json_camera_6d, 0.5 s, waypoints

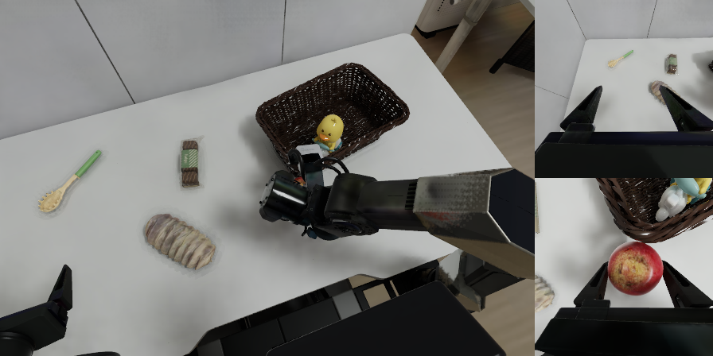R 73 32 667, -9 -15 98, 99 -14 7, 75. L -319 142 440, -28 -52 81, 95 -29 14, 91. Camera 677, 0 -43 -90
{"right": {"position": [0.073, 0.032, 0.667], "rotation": [-0.123, -0.979, -0.162, 0.988, -0.136, 0.071], "gripper": 0.075}, "left": {"position": [-0.319, 0.142, 0.440], "rotation": [-0.161, -0.804, -0.573, 0.947, -0.290, 0.141], "gripper": 0.091}}

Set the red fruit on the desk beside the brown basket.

{"right": {"position": [0.065, 0.037, 0.683], "rotation": [-0.124, -0.979, -0.163, 0.988, -0.137, 0.071], "gripper": 0.034}, "left": {"position": [-0.319, 0.143, 0.440], "rotation": [-0.160, -0.803, -0.574, 0.947, -0.289, 0.140], "gripper": 0.092}}
